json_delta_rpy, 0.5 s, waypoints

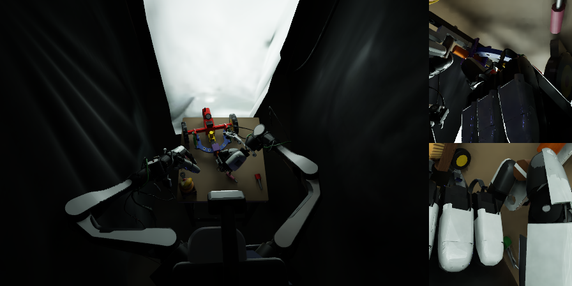R 425 4 78, 17 27 -95, 86 -50 2, 14, tips 49 88 59, 51 48 64, 27 74 -2, 39 71 -18, 48 69 -36. L 362 115 121, 6 -93 -36, 83 25 -50, 38, tips 32 -111 65, 36 -39 73, 25 -74 9, 40 -72 -4, 57 -69 -15. Camera -100 38 1163, 49 -1 -87, 1 -100 1

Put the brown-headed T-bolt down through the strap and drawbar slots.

{"right": {"position": {"x": 4.0, "y": 2.2, "z": -1.2}, "rotation": {"roll": -0.7, "pitch": 0.1, "yaw": 1.6}, "grip": 0.00, "thumb": {"thumb_x": 0.0, "thumb_y": 0.1, "thumb_z": 0.0}, "index": {"index_x": 0.0, "index_y": -0.2, "index_z": 0.1}, "ring": {"ring_x": 0.1, "ring_y": 0.0, "ring_z": 0.1}, "little": {"little_x": -0.1, "little_y": 0.0, "little_z": -0.1}}, "left": {"position": {"x": 0.0, "y": -0.1, "z": 0.1}, "grip": 0.43, "thumb": {"thumb_x": 0.0, "thumb_y": 0.1, "thumb_z": 0.0}, "index": {"index_x": 0.0, "index_y": -0.8, "index_z": -0.2}}}
